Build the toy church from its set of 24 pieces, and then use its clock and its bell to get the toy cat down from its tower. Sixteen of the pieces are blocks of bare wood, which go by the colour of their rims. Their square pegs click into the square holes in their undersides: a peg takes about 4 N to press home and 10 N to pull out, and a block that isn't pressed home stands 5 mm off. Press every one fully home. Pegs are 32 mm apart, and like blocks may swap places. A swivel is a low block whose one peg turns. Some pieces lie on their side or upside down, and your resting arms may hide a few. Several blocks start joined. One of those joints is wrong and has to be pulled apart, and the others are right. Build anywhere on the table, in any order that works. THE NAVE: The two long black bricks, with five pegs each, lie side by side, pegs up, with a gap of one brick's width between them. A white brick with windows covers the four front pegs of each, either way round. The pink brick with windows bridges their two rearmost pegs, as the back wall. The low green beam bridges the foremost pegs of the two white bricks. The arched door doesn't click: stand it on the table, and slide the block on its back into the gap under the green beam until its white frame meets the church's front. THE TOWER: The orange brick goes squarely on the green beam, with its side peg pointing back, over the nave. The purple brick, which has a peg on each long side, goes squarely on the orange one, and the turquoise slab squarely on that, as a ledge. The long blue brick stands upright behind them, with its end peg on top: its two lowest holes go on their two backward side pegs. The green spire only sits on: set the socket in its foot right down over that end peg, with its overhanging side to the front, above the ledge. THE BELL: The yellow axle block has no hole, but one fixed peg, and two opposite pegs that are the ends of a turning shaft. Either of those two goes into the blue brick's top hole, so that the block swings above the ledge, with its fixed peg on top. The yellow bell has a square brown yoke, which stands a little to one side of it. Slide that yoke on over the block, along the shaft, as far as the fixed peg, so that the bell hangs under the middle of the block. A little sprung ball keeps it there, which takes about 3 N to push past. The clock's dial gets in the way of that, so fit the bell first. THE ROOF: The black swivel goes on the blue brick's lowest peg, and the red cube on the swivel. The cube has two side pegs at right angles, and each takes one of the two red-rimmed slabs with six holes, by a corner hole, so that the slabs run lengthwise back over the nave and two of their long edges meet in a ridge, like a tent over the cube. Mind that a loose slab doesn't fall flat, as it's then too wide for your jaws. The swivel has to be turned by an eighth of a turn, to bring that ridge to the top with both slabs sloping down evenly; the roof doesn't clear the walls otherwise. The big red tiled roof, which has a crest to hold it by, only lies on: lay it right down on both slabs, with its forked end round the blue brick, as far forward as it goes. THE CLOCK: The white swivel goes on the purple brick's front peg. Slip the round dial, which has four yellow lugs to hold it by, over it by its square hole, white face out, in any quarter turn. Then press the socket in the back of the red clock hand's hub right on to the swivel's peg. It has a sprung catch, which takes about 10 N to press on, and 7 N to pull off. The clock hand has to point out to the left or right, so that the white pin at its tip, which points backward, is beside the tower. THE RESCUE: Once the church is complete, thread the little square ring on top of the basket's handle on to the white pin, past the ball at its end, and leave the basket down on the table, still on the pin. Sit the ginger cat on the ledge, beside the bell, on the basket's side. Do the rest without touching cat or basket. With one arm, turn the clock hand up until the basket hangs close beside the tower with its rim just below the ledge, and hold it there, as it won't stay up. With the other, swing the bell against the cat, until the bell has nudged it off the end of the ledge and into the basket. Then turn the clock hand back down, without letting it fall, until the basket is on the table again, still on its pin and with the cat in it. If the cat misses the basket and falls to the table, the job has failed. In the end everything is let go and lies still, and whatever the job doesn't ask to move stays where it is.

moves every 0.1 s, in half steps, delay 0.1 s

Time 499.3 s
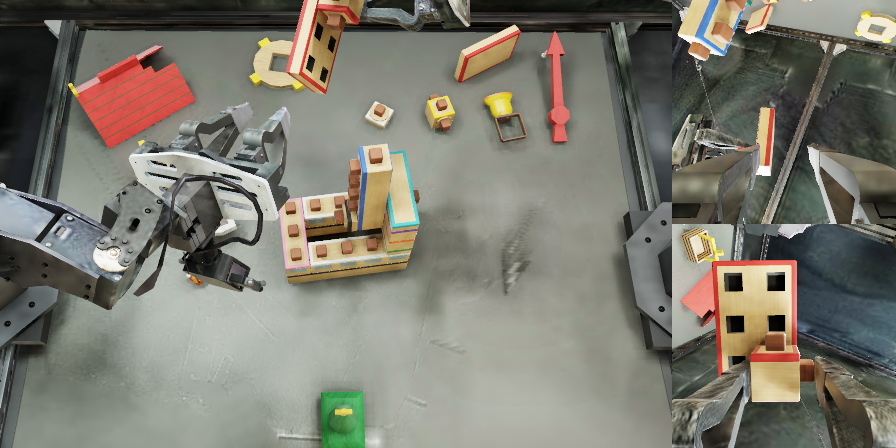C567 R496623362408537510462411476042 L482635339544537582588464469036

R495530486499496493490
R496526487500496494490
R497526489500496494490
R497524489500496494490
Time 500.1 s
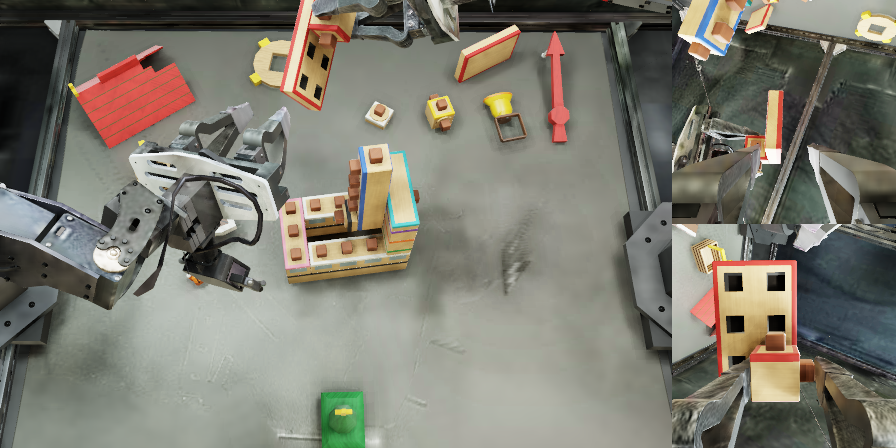C567 R494628360409540508459411478042 L482635339544537582588464469036

R499522487500496494490
R499522487501496496490
R499520487501496496490
R499522490501496496490
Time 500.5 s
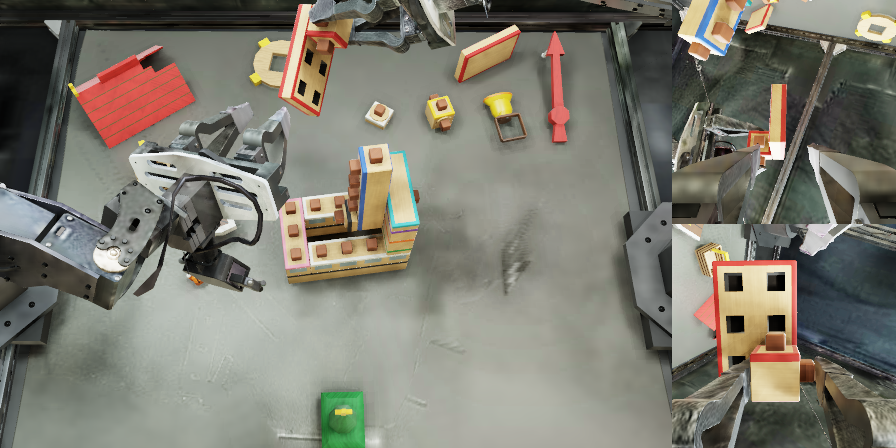C567 R494630360409541508458412478042 L482635339544537582588464469036

R499520487501496496490
R499522487500496494490
R500518486501496496490
R502514490
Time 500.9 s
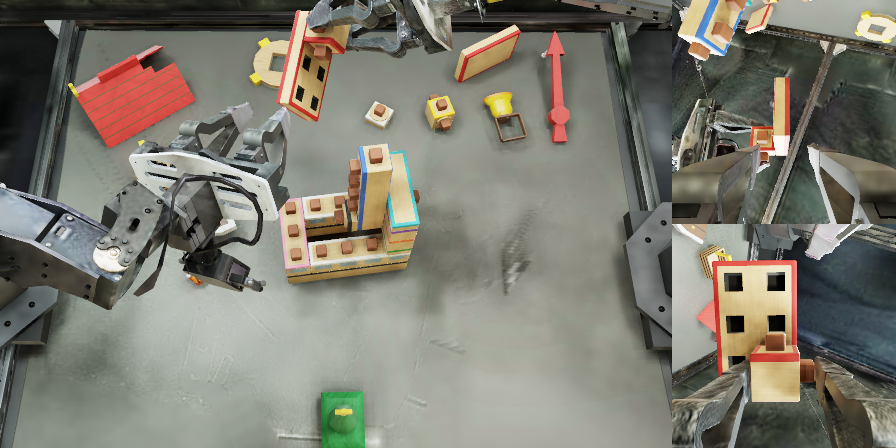C567 R493632359410542507457412479042 L482635339544537582588464469036

R502510490
R502510490
R503510492
R503512492
R503506492
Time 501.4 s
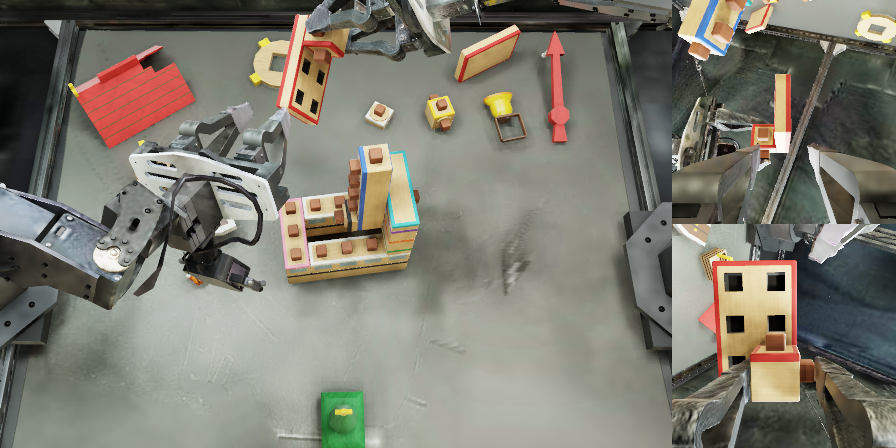C567 R493633359410543507457412479042 L482635339544537582588464469036

R501504496
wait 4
R500496500
L506504511
L511508523499502501500
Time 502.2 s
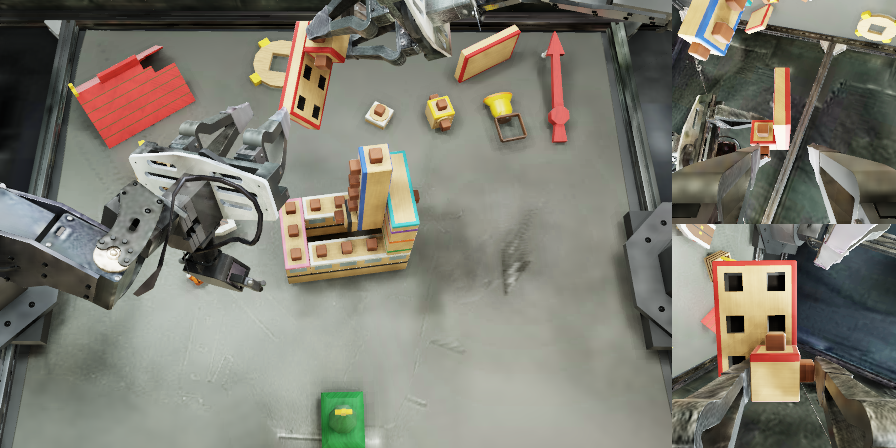C567 R493634358410543506456413478042 L483635339544537582588464469036

L517514537
L516518543
L512514530
L510514521
